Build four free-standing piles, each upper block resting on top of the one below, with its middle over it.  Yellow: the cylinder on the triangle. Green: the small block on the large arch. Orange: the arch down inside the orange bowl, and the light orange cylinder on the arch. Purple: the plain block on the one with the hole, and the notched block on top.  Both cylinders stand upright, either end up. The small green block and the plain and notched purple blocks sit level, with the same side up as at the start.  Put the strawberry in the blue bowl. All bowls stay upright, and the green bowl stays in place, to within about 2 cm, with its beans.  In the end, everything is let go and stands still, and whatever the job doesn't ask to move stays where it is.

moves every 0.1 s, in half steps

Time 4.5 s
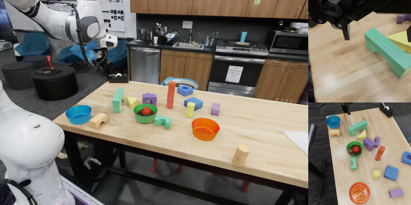C530 R438579454498597525424482563089e411482327

R525512490496496499473
R551524478494494500473
R552524479494494500476
R566532471490492498486
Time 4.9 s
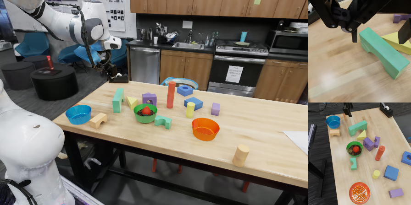C530 R443582452498597524423483562064e412482328

R572534466488490498495
R579538463486488497500
R585540458486488497500
R587540459486488497500
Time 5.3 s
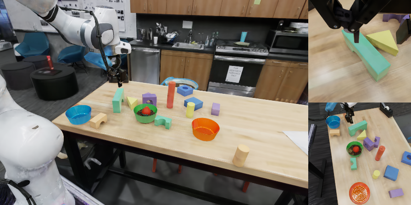C530 R454587447498598519421487560062e415482331

R587540459486486497500
R584538460485486499500
R586538461485486499500
R586536463485486499500
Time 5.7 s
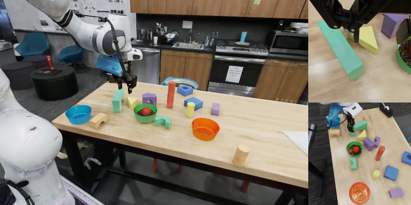C530 R466594441498599513418491556062e418482335

R589534466486486497500
R588534468486486497500
R583532470486488497500
R563524478487490500500
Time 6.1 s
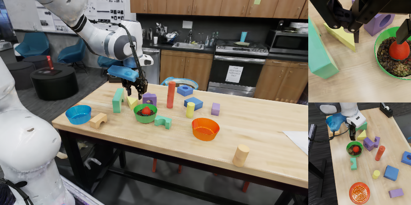C530 R478600436499600508415495552062e423483339

R555520482489492500500
R548514485490492498500
R546512485492492499500
R541510485492492499500
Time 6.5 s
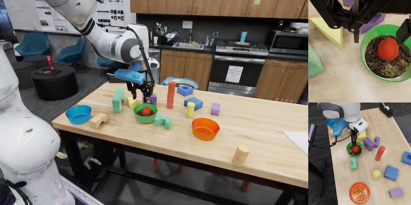C530 R484603433499600505413497550062e426484342

R537508486492494499500
R534506489494494500500
R529504489494494500500
R527502491494494500500
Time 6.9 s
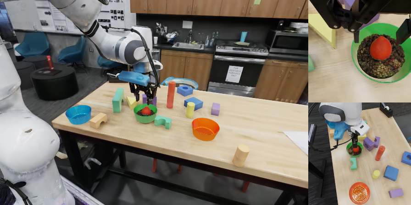C530 R488605432500600503413498549062e427484344

R527502491494494500500
R527502491494496500500
R522500491496496501500
R517498493
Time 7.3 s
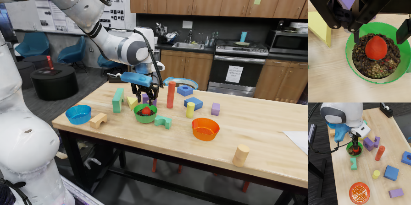C530 R490606431500600502412499548062e428484345

R513496494
R510496497
R510494497
R510496497
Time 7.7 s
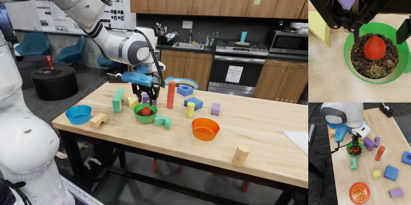C530 R491605431500600501412499547062e429484345

R507498498
R503500499
hold
hold
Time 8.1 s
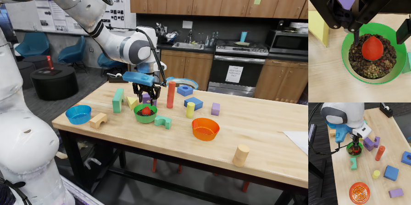C530 R491605431499600501411499547062e429485346

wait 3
R498522499
R498540499
R498552499
R499546502
R499542502
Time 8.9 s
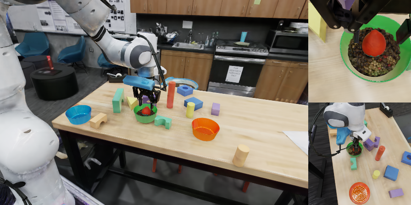C530 R491611430498600499411499547062e431486349

R499536502
R499532502
R499530502
R497528501
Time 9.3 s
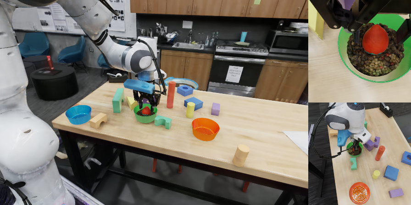C530 R491615430498600499411499547062e433486351

R497526501
R497526501
R497524501
R497518501
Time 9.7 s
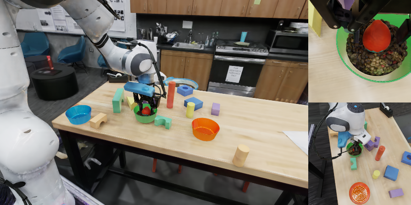C530 R491618430498600499411499547062e434487352

R497512501
R497508501
R497504501
R496504499
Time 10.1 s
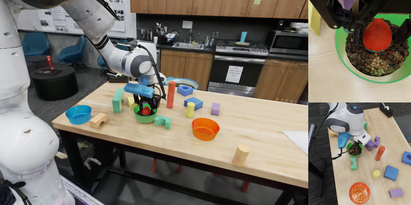C530 R492619431499600500411499547062e434487353

R496502499
R496498499
R496496499
R496494499
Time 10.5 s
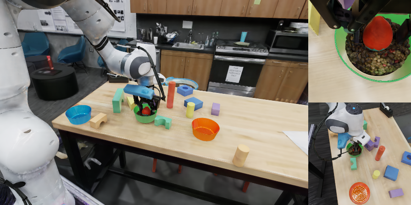C530 R492620430500600500411499546062e434487353

R496494499
R496494499
R496494499
R498496499
hold
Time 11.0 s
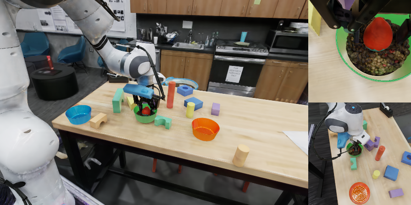C530 R491619430500600501411500546062e433487352

hold
hold
hold
R498502499500500500460
R500502500500500500460
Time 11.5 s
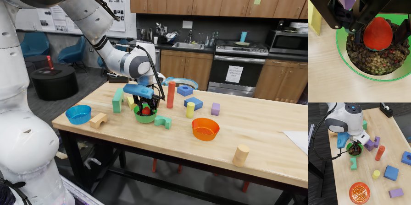C530 R491619430500600501411500546054e433487352

R500502500500500500460
R499500502500500500460
R499500502500500500460
R499500502500500500460
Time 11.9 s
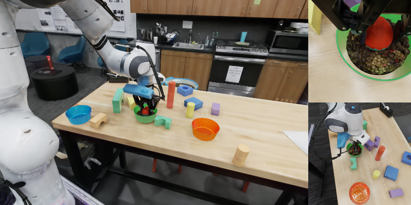C530 R491619430500600501411500546044e433487352

R499500502500500500460
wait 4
R500482500
R500464500
R496446501
R488436498
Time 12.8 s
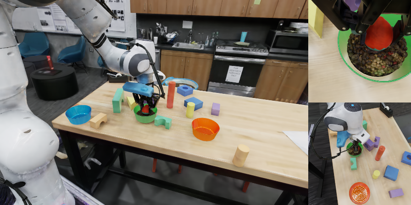C530 R491616431500600502411500546044e432486350

R465424496
R444418495
R424426492
R409440488
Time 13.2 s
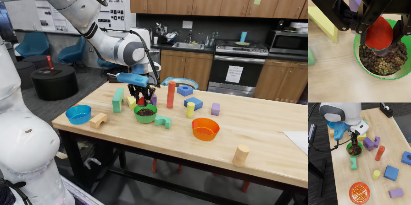C530 R484605431500600502411499545044e426484343

R402454482
R399466479
R397474478497506501490
R397478478497506501490
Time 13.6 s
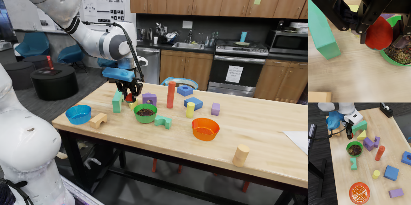C530 R470600431500600501411499545044e419482336

R399482479
R399484479
R399484480
R399486480
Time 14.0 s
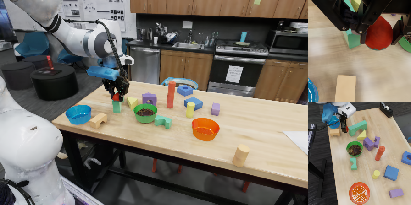C530 R456599430500600501411499545044e415482330

R401488481
R401490481
R401492481
R401494481
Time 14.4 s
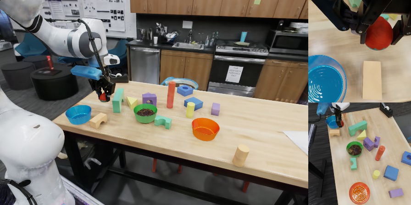C530 R441598428499600501411499545044e410482324

R402494482
R402498482
R404500482
R410500485
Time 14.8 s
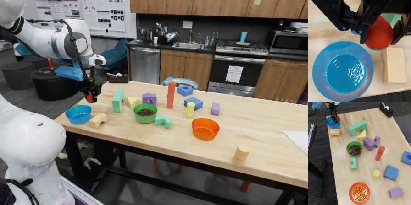C530 R424599427499600501411499545044e407483320

R433500486
R446506489
R457510491
R460514494
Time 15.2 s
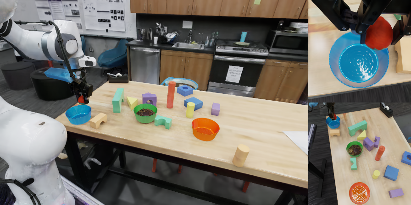C530 R416600425500600500411500545044e406483318

R465514498
R470512502
R473510503
R477510505
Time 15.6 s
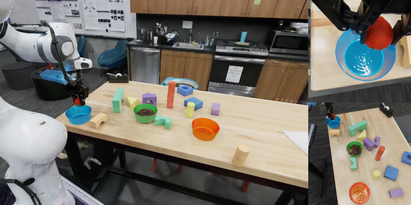C530 R412602424500600499411500545044e406484318

R477510505
R476512506
R478512507
R482510508
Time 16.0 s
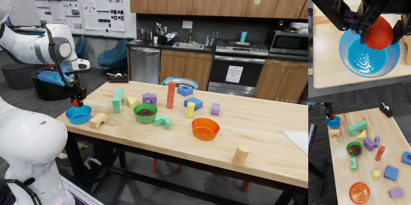C530 R410603424500600500411500545044e406484318

R487506508
R490506509
R490504509
R490504509
R490504509
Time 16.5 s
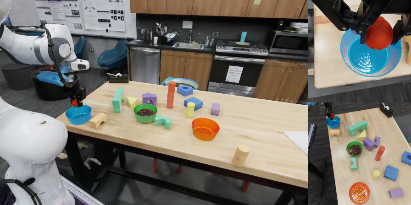C530 R409603424500600500411500546044e406484318

R493504508
R494504506
R496502505
R499500504
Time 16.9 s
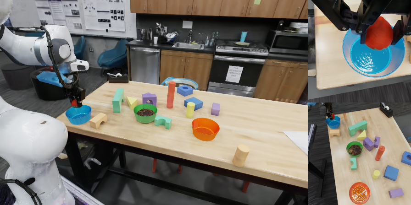C530 R409604424500600500412500547044e406483319

hold
R499496502
R499496502
R499496502
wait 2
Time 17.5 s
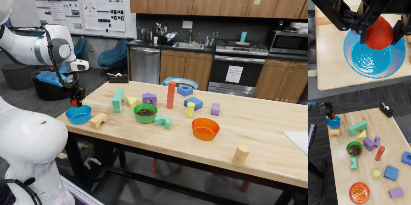C530 R408604425500600501412499547044e406483319

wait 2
R501526498
R499546497
R501560498
R503552497
R506548496
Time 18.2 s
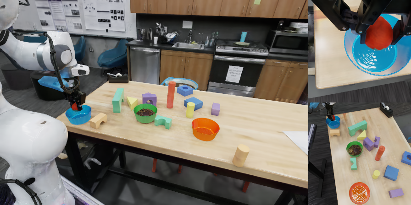C530 R407610425499600500412499547044e407483324

R507542498
R509538499
R510534497
R512532496
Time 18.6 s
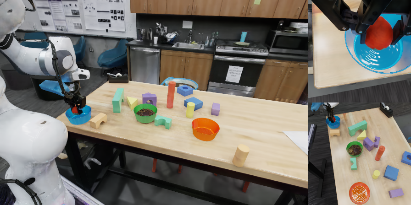C530 R406614425498600499412498547044e409482328

R514528497
R514526497
R516526497
R517522495502498494490
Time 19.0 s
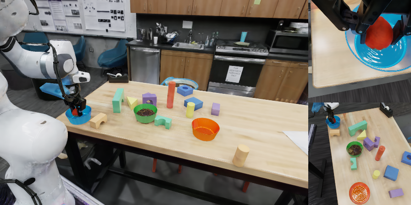C530 R406617425497600499412498547044e409482331

R518518496502498494490
R518512496502500494490
R518508496502500494490
R518506496502500494490
